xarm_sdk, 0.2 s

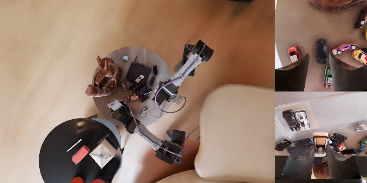R 182 -38 109, -6 13 -99, 31 94 11, 27. L 424 106 69, 54 -41 -74, -62 -79 -1, 44. Camera 300 26 1290, 2 -4 -100, -99 -16 -1
right.set_servo_cartesian([181.9, -38.3, 108.6, 173.9, -5.9, 162.3])
right.set_gripper_position(261)
left.set_servo_cartesian([424.2, 106.3, 69.1, -178.9, -42.6, -38.8])
left.set_gripper_position(427)

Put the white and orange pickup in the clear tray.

right.set_servo_cartesian([174.3, -26.8, 93.7, 173.9, -7.8, 168.4])
right.set_gripper_position(0)
left.set_servo_cartesian([424.0, 106.4, 69.1, -178.9, -42.5, -38.8])
left.set_gripper_position(428)
